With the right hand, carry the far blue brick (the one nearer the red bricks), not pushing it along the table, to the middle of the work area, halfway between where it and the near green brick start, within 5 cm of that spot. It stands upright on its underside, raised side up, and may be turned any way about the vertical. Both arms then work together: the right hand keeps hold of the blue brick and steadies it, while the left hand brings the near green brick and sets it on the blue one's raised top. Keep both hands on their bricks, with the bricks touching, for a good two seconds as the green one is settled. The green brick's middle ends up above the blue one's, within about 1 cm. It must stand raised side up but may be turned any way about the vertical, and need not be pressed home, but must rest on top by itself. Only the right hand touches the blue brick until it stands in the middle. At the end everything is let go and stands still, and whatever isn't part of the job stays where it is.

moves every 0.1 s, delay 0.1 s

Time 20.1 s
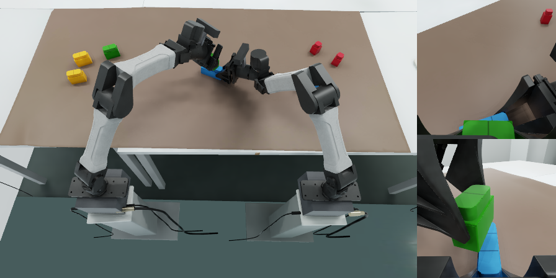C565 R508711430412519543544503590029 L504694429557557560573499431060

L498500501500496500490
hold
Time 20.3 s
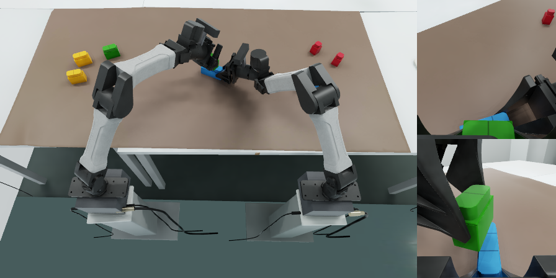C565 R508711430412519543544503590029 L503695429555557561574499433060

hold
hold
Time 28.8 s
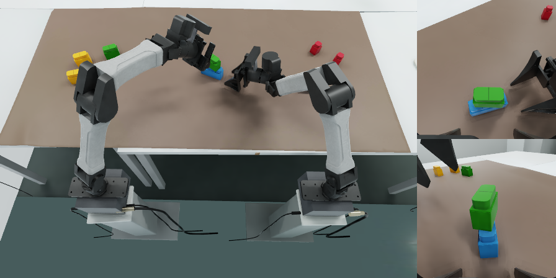C565 R521710423414524544547506588073 L494684420552561559575500434075

R503447499511497507500 L501481500504500497500
R505449498511498506500 L502488502503500497500
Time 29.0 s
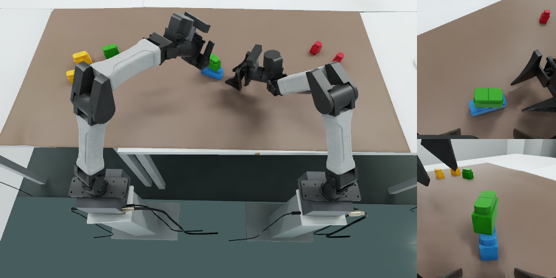C565 R521708423413524543546506589073 L494680419553559560575500434075

R506449500511498506500 L503497503
R505448501512498506500 L503502503
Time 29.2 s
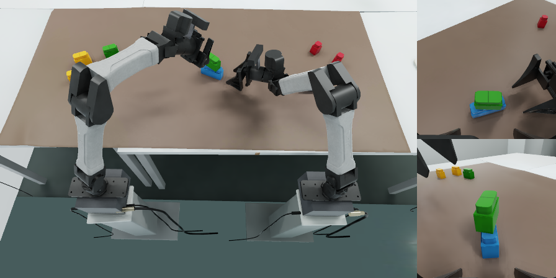C565 R522707422413525543546507588073 L494679419554558561575500434075

R504448501512498507500 L502502502
R504449500512498506500 L502503502
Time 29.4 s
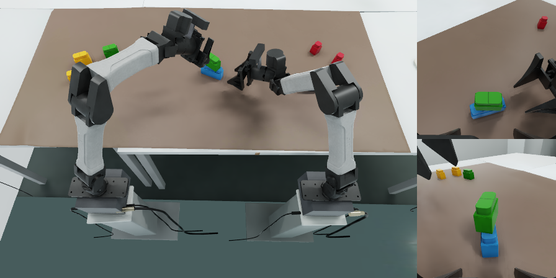C565 R523706422413524544546507588073 L494679420554558561575500434075

R503451501512498506500 L501503501
R501453502512498506500 L501502501
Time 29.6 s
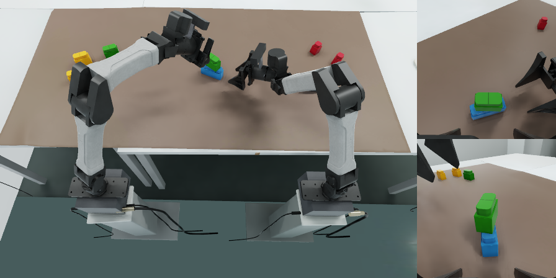C565 R524705421413525543546508588073 L494679420554557562575500434075

R500454503513498506500 L501503500
R499456502513498506500 L501503500
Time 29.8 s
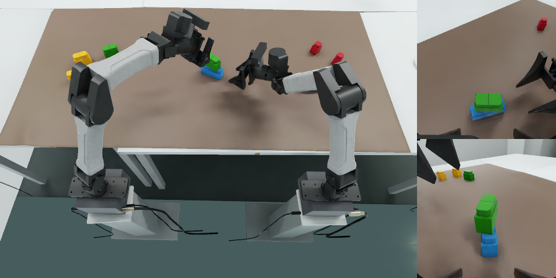C565 R524705421413524543546507588073 L494678420554557562575500434075

R499456503513498506500 L500503500
R499456503513498506500 L500503500
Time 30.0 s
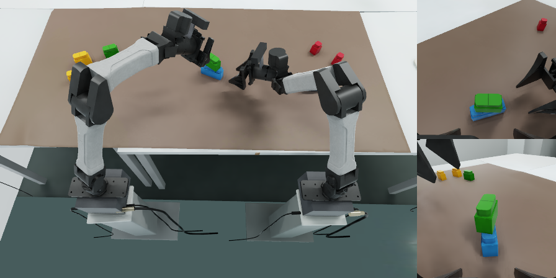C565 R524705421413525543546508588073 L494678420555557562575500434075

R499455504513498506500 L500503500
R499457504513498506500 L500503500
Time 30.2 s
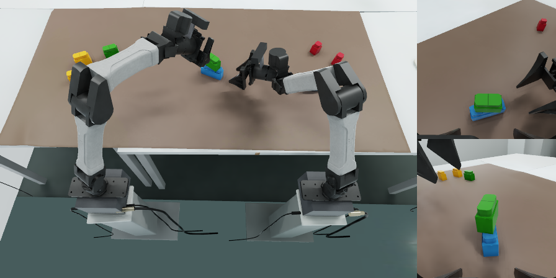C565 R524703421413523543546507589073 L494678420555557562575500434075

R498465505511499505500 L500503500
R498477504509499504500 L500503500
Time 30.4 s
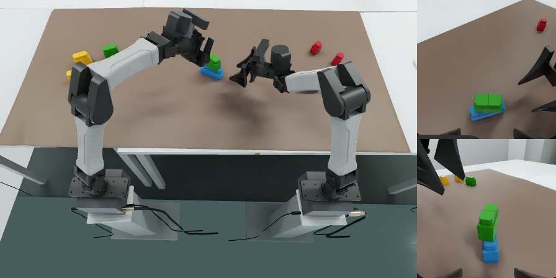C565 R524696421412519544545503589073 L494678420555557562575499434075

R498490503505500503500 L500503500
R499499501 L500503500
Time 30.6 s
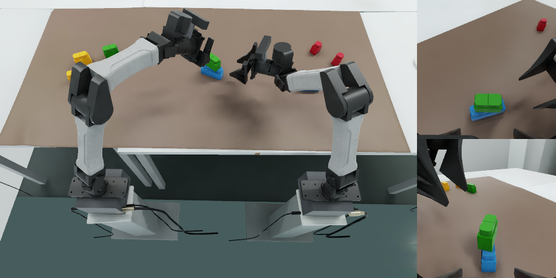C565 R524693422412516544544500590073 L494678420555557562575499434075

L500503500
R500503501 L500503500
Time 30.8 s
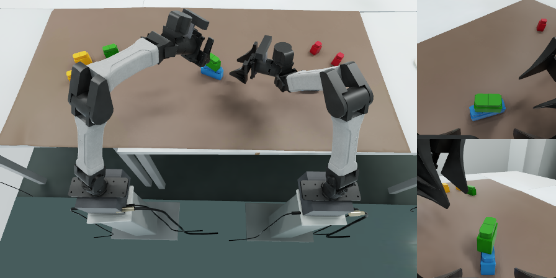C565 R524693422411514544544499590073 L494678420555557562575499434075

R500503501 L500503500
R500504500 L500503500
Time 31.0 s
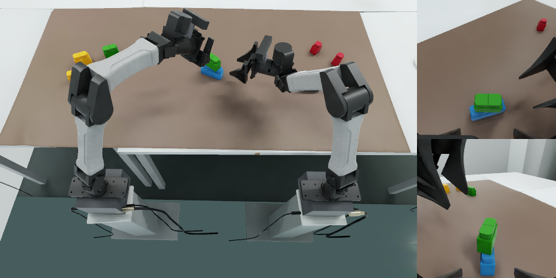C565 R524692422411514544544499590073 L494678420555557562575499434075

R500504500 L500503500
R500504500 L500503500
R500504500 L500503500
R500504500 L500502500
R500504500
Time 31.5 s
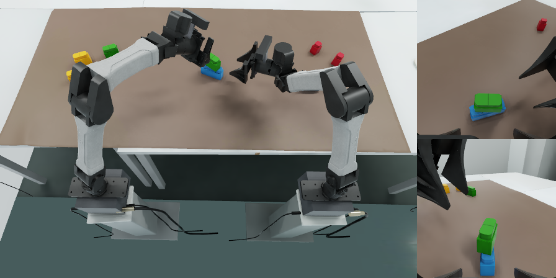C565 R524692422411514544544499590073 L494679420555557561575499434075

R500504500
R500504500
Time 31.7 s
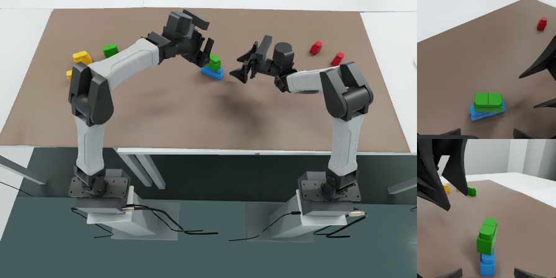C565 R524692422411514544544499590073 L494679420555557561575499434075

R500504500
R500504500
R500504500
R500504501
R500503501
R500503501
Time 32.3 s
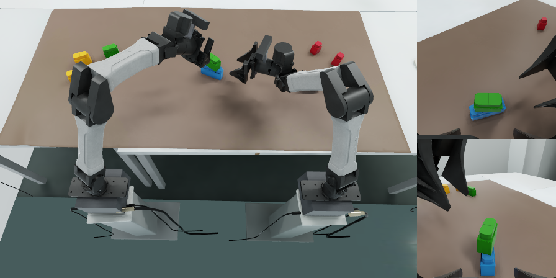C565 R524692422411514544545499590073 L494679420555557561575499434075

R500503501
R500503501
R500502500
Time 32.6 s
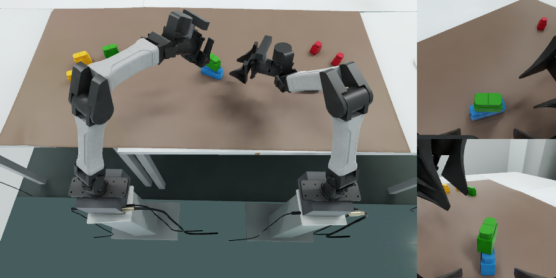C565 R524693422411514544545500590073 L494679420555557561575499434075

hold
hold
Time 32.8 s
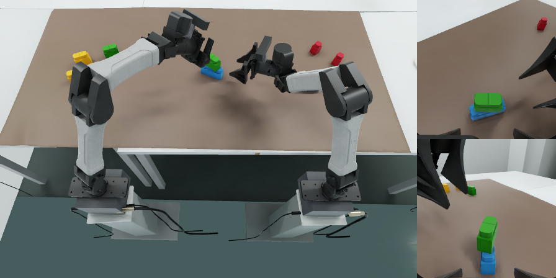C565 R524693422411515544545500590073 L494679420555557561575499434075

hold
hold
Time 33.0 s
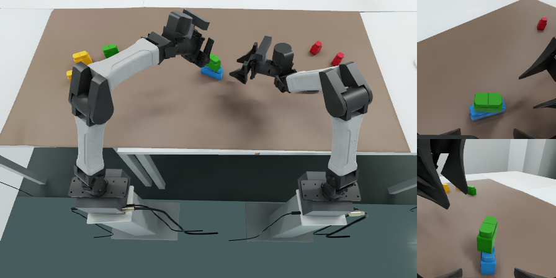C565 R524693422411515544545500590073 L494679420555557561575499434075

done
